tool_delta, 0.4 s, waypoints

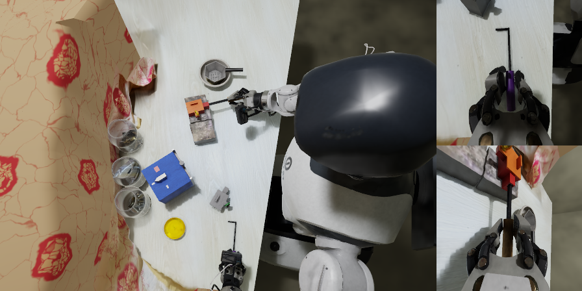R 51 1126 516, -87 45 20, -21 -71 67, 22. L 57 1186 -88, 10 67 74, 99 0 -13, 18. Camera 1206, 0 96 27, 100 0 0

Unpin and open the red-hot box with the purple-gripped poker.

R500500500500500501478 L502498499501500499482
